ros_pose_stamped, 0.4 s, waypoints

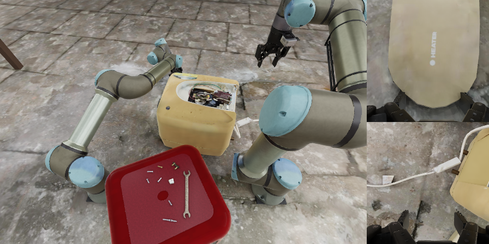R 451 -377 399, -1 0 -100, -17 99 0, 70. L 813 44 13, -19 -43 -88, -91 40 0, 80. Camera -271 1 888, 61 1 -79, 1 -100 -1
right_pose: {position: {x: 0.4507, y: -0.3770, z: 0.3992}, orientation: {x: 0.084, y: -0.996, z: -0.001, w: 0.004}}
right_gripper: {position: 0.0703}
left_pose: {position: {x: 0.8127, y: 0.0441, z: 0.0128}, orientation: {x: 0.530, y: -0.813, z: 0.132, w: 0.201}}
left_gripper: {position: 0.0805}

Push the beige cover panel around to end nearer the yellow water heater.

right_pose: {position: {x: 0.4506, y: -0.3767, z: 0.3992}, orientation: {x: 0.083, y: -0.997, z: -0.001, w: 0.004}}
right_gripper: {position: 0.0702}
left_pose: {position: {x: 0.8073, y: 0.0312, z: 0.0136}, orientation: {x: 0.529, y: -0.813, z: 0.132, w: 0.202}}
